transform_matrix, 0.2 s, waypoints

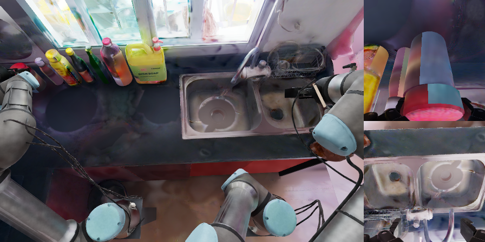R 373 -360 412, 46 2 -89, 1 100 3, 87. L 674 822 194, 70 2 -71, -1 100 2, 82. Camera 38 22 987, 40 1 -92, -2 -100 -2
right matrix: -0.890 0.008 0.457 0.373 0.020 1.000 0.020 -0.360 -0.456 0.027 -0.889 0.412; gripper: 0.087
left matrix: -0.714 -0.014 0.700 0.674 0.001 1.000 0.021 0.822 -0.701 0.016 -0.713 0.194; gripper: 0.082

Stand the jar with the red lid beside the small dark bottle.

left matrix: -0.714 -0.026 0.700 0.707 -0.017 1.000 0.020 0.851 -0.700 0.002 -0.714 0.171; gripper: 0.042
